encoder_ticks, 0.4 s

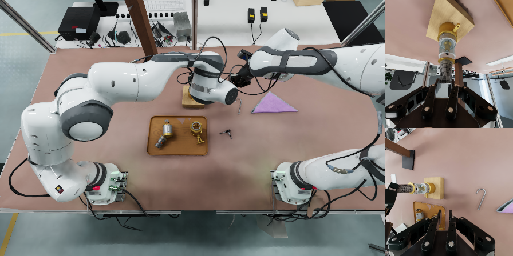R joints 16 -1 15 -133 34 140 6, 450 -191 224, 0 40 -92, 1 -92 -40, 23. L joints -45 38 -23 -85 74 97 58, 523 17 257, 75 43 -51, -50 87 -1, 35. Camera -53 17 935, 35 1 -94, -1 -100 -1
2225,2038,2216,540,2436,3644,2119,23,1535,2477,1782,1077,2894,3155,2708,35

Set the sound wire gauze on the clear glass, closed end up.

2225,2038,2216,540,2436,3644,2119,22,1535,2480,1781,1073,2888,3155,2690,0
